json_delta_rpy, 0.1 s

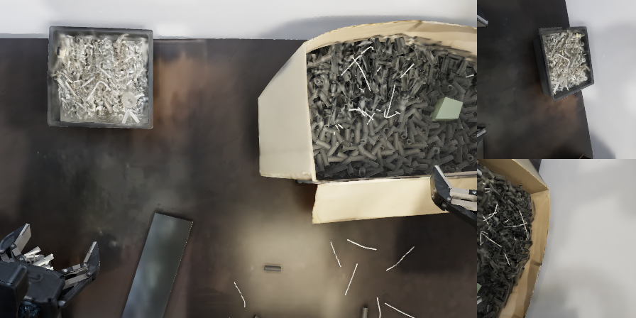R 359 -337 282, 80 20 -57, 26 -96 3, 107. L 242 245 190, 70 -19 -68, -27 -96 -1, 96. Camera 313 22 863, 6 -6 -100, -1 -100 6

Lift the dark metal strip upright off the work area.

{"left": {"position": {"x": -13.6, "y": -10.4, "z": -0.9}, "rotation": {"roll": 0.0, "pitch": 1.4, "yaw": -0.1}}}
